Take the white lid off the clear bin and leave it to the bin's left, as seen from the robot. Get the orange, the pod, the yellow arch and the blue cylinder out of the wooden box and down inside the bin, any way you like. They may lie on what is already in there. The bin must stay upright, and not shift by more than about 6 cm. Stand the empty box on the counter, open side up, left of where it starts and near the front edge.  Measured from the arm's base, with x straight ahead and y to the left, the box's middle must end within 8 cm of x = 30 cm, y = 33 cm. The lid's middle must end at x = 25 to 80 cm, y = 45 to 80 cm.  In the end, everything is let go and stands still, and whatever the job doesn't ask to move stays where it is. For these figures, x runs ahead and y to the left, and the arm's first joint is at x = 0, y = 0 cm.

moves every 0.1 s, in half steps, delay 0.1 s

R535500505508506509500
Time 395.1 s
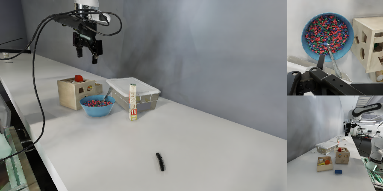C519 R436525427488597522414479547088e343451349

R569500509517512518500
R616498517528520528500
R653496521533524534500
R673496525533526538500
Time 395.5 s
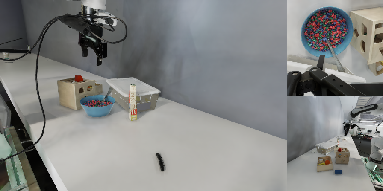C519 R443525428482593533421466551088e350449353

R680496529532524539500
R682498532532522539500
R685498533531522538500
R686506532528520537500
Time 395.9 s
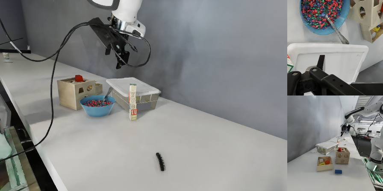C519 R466524431471578556440440552088e371448370

R688516526528520537500
R683538522527518535500
R676558517527516535500
R659582515525514532500
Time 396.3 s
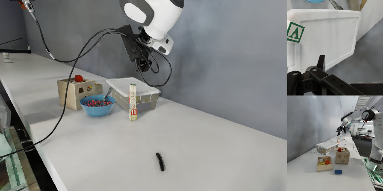C519 R490525436467559574461421547088e397459388

R644596514525512532500
R621598514521510529500
R602594513519508526500
R579580510514506520500
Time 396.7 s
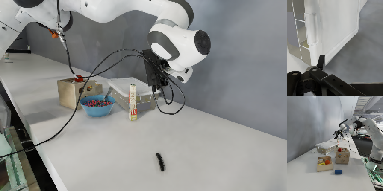C519 R510540438468543584478410538088e419478391

R565566509512504516500
R550546506510502513500
R540532505508500509500
R527514503506498506500
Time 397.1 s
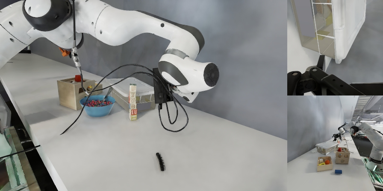C519 R519553439468536588486407533088e429492388

R517500502503498505500
R510490501
R507484500
R504484500
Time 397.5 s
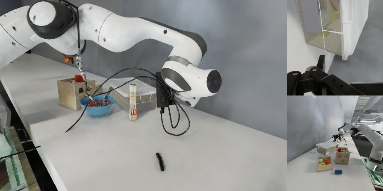C519 R521555439468535588487406533088e431497387

R503486498
R503492498
R503496498
hold
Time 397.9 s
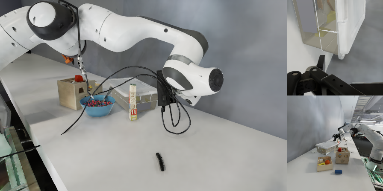C519 R522553439467534588488406532088e432497386

hold
hold
hold
hold
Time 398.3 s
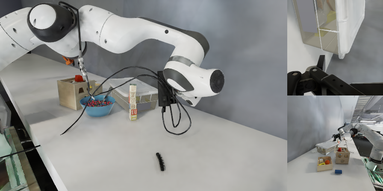C519 R522554439467534588488406531088e432498386

hold
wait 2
R495512512512500505485
R493526525523500508485
R494526522520500507487
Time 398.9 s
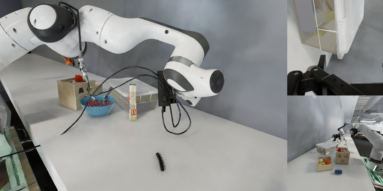C519 R522553440466531589489405529081e432499386

R492532523520500507481
R492526523518500503485
R491518524517500502487
R492512518514500501500
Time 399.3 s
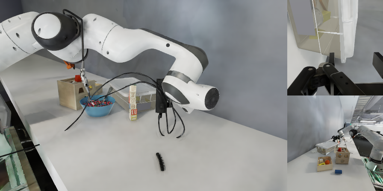C519 R521558445466521592494402520059e434503385

R491508517511500499489
R492506514508500498489
R492506514508500498491
R490506515508500498500
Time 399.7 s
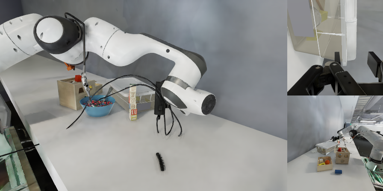C519 R520559448465517592496401516047e434505386

R488508516508500498500
R489510513506500499500
R492510509
R493508504
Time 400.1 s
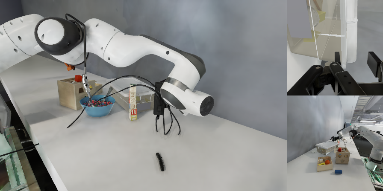C519 R519559450465514592497401514047e435506386

R494506501
R494506501
R494504501
R494504501
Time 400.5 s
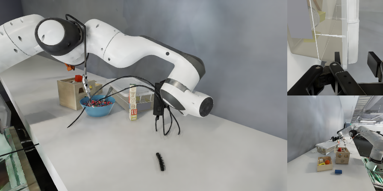C519 R519559450465514592496401513047e435506386

R495502503
R497500502
R498496504
R499494503
